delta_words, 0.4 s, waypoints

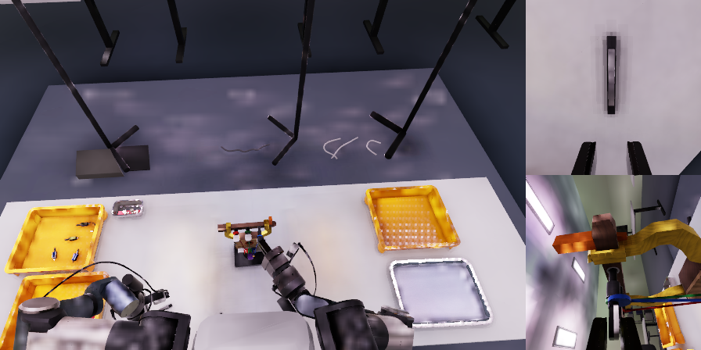R -13 1029 426, -57 -7 82, -15 99 -2, 8. L -453 1243 243, 1 100 0, 44 0 -90, 21. Camera 1317, -1 82 57, 100 1 0

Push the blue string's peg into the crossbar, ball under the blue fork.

R away 5 close 8 L right 0 open 1
